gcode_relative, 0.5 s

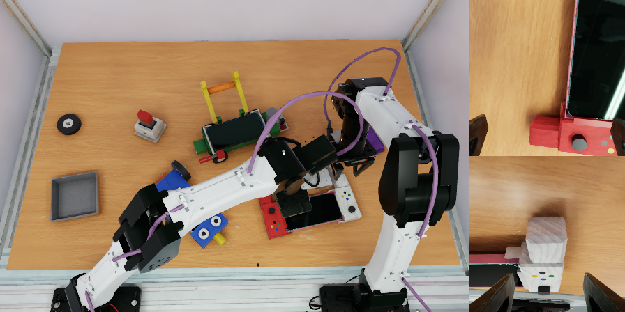R 298 -294 60, -41 -8 -91, 20 -98 0, 51. L 251 -143 91, 15 -21 -97, -96 -24 -10, 92. Camera 0 -3 863, 40 -1 -92, -1 -100 1

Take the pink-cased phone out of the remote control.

T1 G91 G1 X0.0 Y0.0 Z0.0 A0.0 B0.0 C0.0 S50.2
T2 G91 G1 X-11.9 Y-29.5 Z-10.2 A-1.4 B1.3 C-1.0 S92.2
